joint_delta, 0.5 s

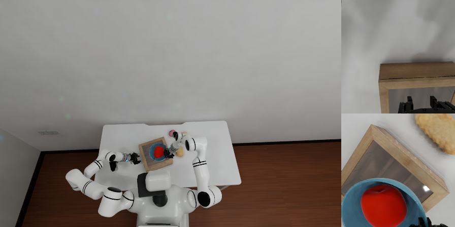R joints 104 90 -37 66 19 35 26, 339 -34 169, -6 31 -95, -49 -84 -24, 5. L joints -26 -70 129 96 -82 -48 -139, 325 180 168, 20 -43 -88, 94 33 6, 36. Camera -99 -24 1523, 52 -3 -85, -2 -100 2

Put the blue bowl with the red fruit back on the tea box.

R451624474244489618565495 L500500500500500500500501
